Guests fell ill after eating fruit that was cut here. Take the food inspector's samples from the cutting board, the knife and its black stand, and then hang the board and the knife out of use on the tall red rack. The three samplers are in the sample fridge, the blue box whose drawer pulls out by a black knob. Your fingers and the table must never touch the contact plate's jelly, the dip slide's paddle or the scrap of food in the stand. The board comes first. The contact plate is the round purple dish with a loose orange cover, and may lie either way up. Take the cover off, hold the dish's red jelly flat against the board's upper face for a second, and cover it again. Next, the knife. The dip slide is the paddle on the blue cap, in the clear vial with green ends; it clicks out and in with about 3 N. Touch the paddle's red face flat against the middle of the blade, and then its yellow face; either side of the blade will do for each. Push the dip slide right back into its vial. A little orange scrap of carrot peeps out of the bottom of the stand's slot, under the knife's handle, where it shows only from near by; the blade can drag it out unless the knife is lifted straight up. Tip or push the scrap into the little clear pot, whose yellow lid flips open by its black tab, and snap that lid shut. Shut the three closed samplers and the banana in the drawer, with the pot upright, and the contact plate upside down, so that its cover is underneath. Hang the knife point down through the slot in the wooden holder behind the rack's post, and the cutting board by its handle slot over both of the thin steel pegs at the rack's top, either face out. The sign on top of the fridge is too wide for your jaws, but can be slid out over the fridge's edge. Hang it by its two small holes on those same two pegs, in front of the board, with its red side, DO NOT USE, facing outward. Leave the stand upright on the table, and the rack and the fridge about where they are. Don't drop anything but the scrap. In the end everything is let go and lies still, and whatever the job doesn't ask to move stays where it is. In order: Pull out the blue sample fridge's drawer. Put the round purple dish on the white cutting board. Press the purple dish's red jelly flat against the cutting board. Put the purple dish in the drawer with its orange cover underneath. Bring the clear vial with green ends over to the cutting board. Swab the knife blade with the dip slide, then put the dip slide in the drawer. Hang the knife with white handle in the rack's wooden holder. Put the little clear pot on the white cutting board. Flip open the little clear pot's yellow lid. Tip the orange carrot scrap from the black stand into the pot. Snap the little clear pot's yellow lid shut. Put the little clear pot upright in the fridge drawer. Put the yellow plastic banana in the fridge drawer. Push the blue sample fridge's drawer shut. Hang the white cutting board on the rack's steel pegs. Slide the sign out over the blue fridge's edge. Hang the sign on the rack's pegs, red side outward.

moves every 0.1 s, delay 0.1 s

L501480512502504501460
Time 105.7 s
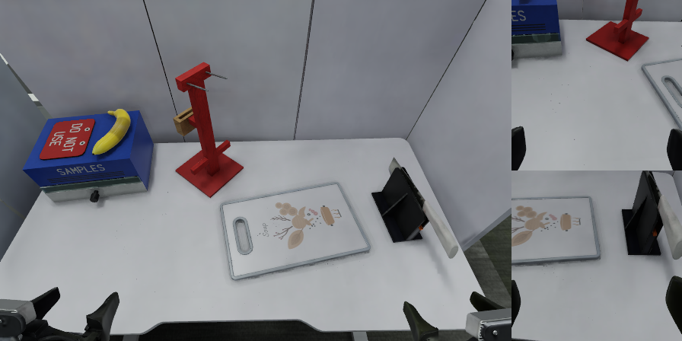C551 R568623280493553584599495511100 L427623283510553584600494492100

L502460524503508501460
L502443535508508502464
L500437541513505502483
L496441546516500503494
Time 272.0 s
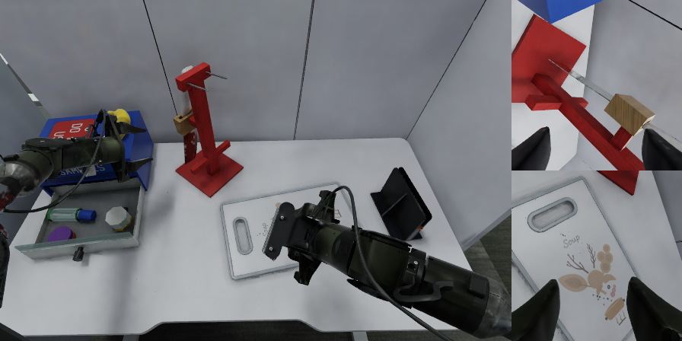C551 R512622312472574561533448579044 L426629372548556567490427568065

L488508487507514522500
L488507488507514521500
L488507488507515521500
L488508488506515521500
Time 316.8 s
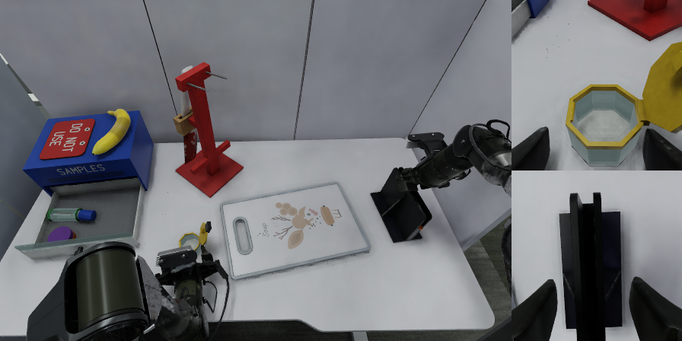C551 R593650353497596526599500511048 L452673324477549584597503524066

R497507504 L501505506
R496507504 L502505506
R496507505 L502505506
R497508505 L502506507
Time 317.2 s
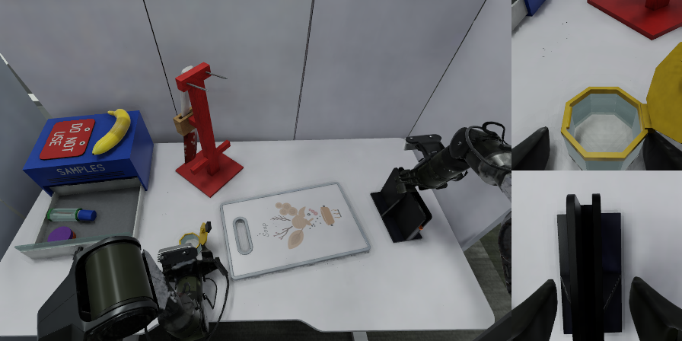C551 R593652354497597526599500512048 L452675326477549584597503524066

R497508505 L502506506
R497506504 L502504504
R496503503 L502502502
R496502502502499501460 L502501501500500499460
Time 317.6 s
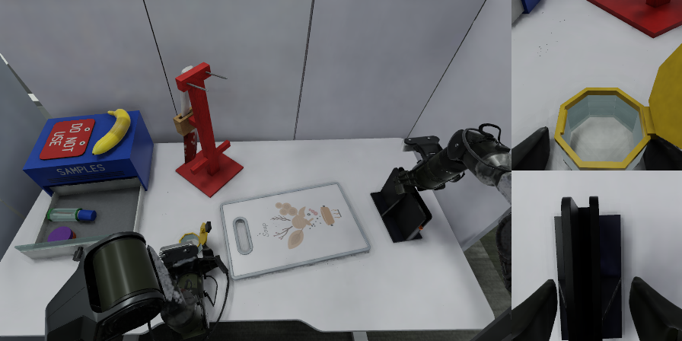C551 R593654355497597526599500511048 L452676327478549584597503524066

R496501502502499501460 L502500501500500499460
R497501502502499500466 L502500500500500499460
R497501502502499500481 L501501500500501499460
R498501502501499500481 L501501500500500499460
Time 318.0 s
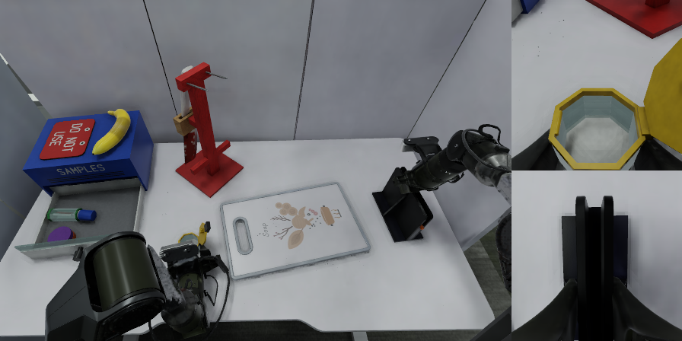C551 R593654355497596526599500512020 L452676328478549584597502524051

R498500502501499500481 L500500500500500500460
R498500502
R499500502
hold
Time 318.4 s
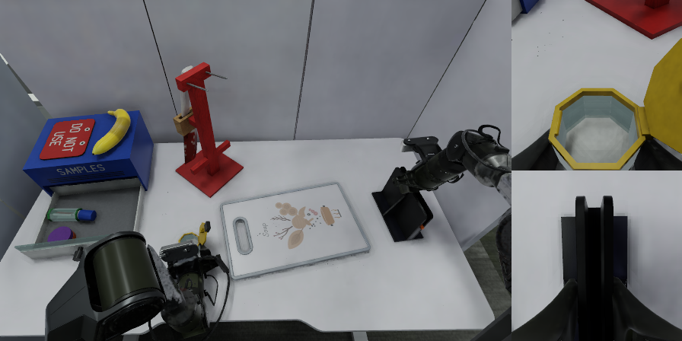C551 R593654355497596527599500512020 L452676328478549584597502524051

hold
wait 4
R500490500 L503484499
R499479500 L505468499500502500490
R496474499 L520467498501505500490
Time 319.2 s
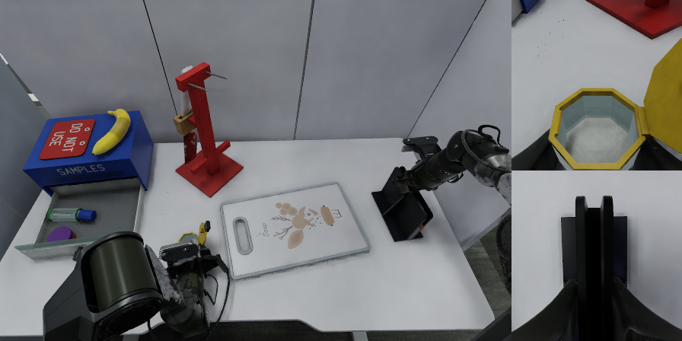C551 R592654355496596527599500513020 L452674328478550584597502524051

R492471497500502500490 L532474496502508500490
R490471496500503500490 L541483494501510500490
R485474495500504499490 L545488494501511499490
R481479494500505499490 L546490494502511499490
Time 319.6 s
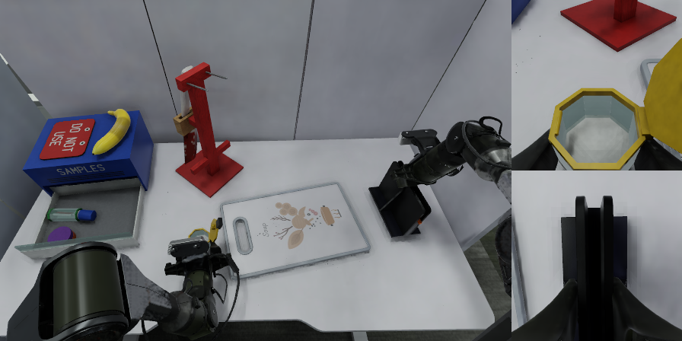C551 R589649356495596527599502512020 L462668326485549586599502516051

R478483493500506498490 L547492494502511499490
R485487494500505499490 L533494496502508500490
R485490493500505499490 L532495495501508500490
R483491493500505499490 L535496494501508500490
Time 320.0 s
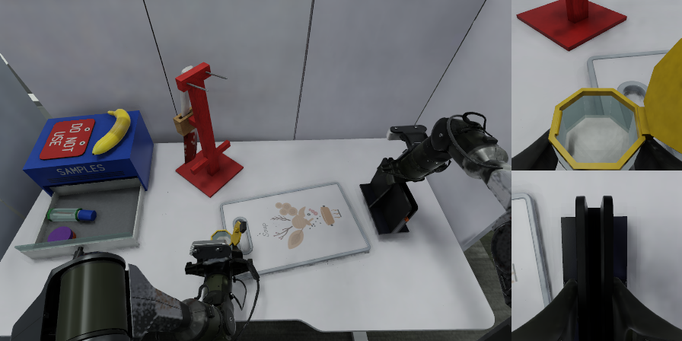C551 R580646355496596527600502508020 L476667324496549587600501504051

R480491492500506498490 L544495493501510500490
R486490495501505498490 L533496495501508500490
R486490495501505498490 L533496495501508500490
R484489496501505498490 L536496495502509500490
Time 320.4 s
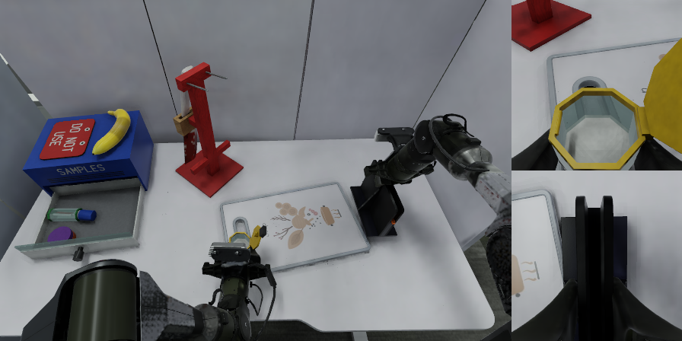C551 R574646354497597526600502504020 L486666323503549587600501496051

R481489496501507498490 L545495493502511500490
R486489496502505498490 L534495495502508500490
R487490495501505499490 L535494494502509500490
R485490495501505499490 L539494494502510500490
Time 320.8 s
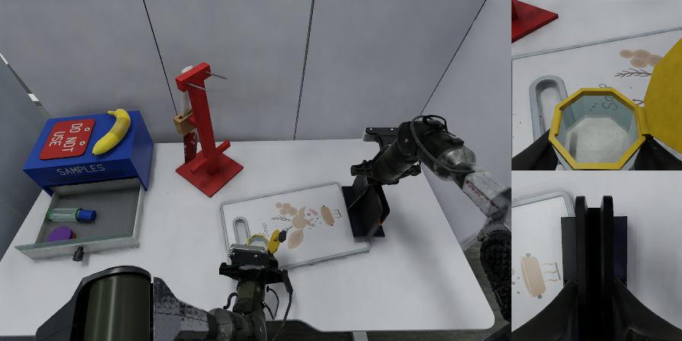C551 R566645353499597526600501499020 L498667321511548587599501487051

R481490495501506498490 L546494493502512500490
R487490496501505498490 L535494494502509500490
R487490495501505498490 L535494494502509500490
R485490495501506498490 L539493494502510500490
